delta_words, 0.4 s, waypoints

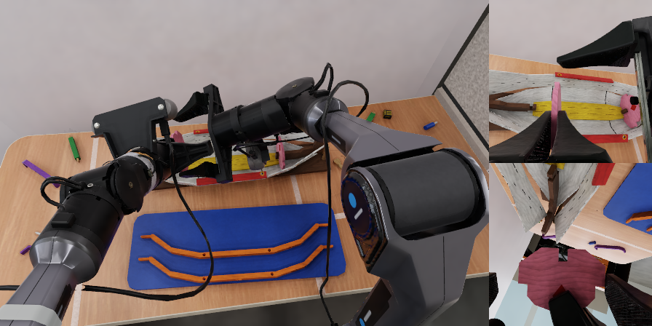R -104 475 360, -85 52 3, 16 32 -93, 97. L -120 464 342, 13 65 75, 95 -28 8, 4. Camera 646, 0 83 56, 100 0 0

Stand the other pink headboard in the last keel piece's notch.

R right 24 up 11 near 2 tipright 1 open 1 L left 1 up 2 away 1 tipaway 0 close 4
